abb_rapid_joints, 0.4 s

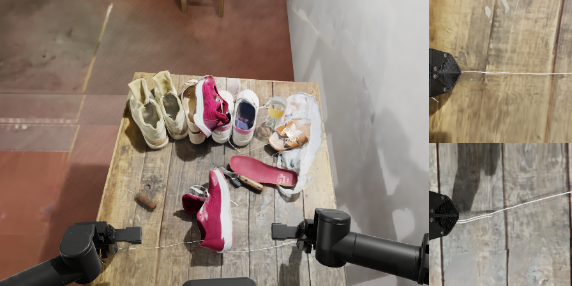R joints 53 -112 -38 -142 -42 62 35, 317 -285 30, 2 -2 -100, 100 -3 2, 0. L joints 95 89 76 -148 1 63 -64, 270 347 30, 0 1 -100, -99 -12 0, 0. Camera 65 9 1195, 47 1 -88, 4 -100 1
T_ROB_R: MoveAbsJ [52.7,-112.2,-37.8,-141.5,-41.8,62.1,34.7], vmax, fine, tool0;
T_ROB_R: g_MoveTo 0.5;
T_ROB_L: MoveAbsJ [95.3,89.3,76.0,-147.7,0.7,63.3,-64.5], vmax, fine, tool0;
T_ROB_L: g_MoveTo 0.3;

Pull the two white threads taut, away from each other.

T_ROB_R: MoveAbsJ [55.0,-111.8,-38.3,-141.2,-42.6,61.5,32.8], vmax, fine, tool0;
T_ROB_R: g_MoveTo 0.0;
T_ROB_L: MoveAbsJ [96.1,90.1,75.1,-146.8,2.5,62.9,-61.8], vmax, fine, tool0;
T_ROB_L: g_MoveTo 0.0;
